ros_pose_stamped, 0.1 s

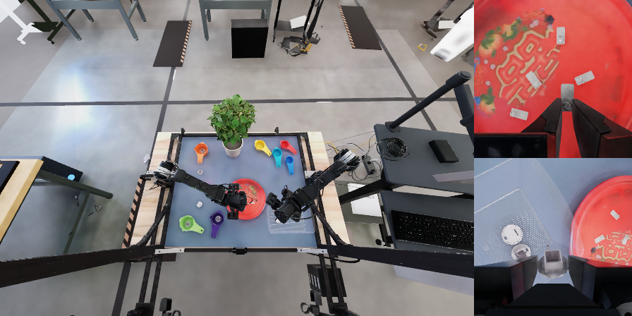R -177 -189 124, -4 28 -96, 48 84 23, 32. L -126 7 78, 8 -43 -90, -99 3 -10, 8. Camera -301 19 1035, 43 0 -90, 0 -100 0
right_pose: {position: {x: -0.1774, y: -0.1888, z: 0.1244}, orientation: {x: -0.245, y: -0.959, z: -0.133, w: 0.056}}
right_gripper: {position: 0.0325}
left_pose: {position: {x: -0.1262, y: 0.0071, z: 0.0776}, orientation: {x: 0.671, y: -0.707, z: 0.187, w: 0.122}}
left_gripper: {position: 0.0077}

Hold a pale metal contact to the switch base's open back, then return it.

right_pose: {position: {x: -0.1816, y: -0.2032, z: 0.1216}, orientation: {x: -0.199, y: -0.973, z: -0.112, w: 0.026}}
right_gripper: {position: 0.0000}
left_pose: {position: {x: -0.1245, y: 0.0142, z: 0.0656}, orientation: {x: 0.645, y: -0.738, z: 0.155, w: 0.120}}
left_gripper: {position: 0.0000}
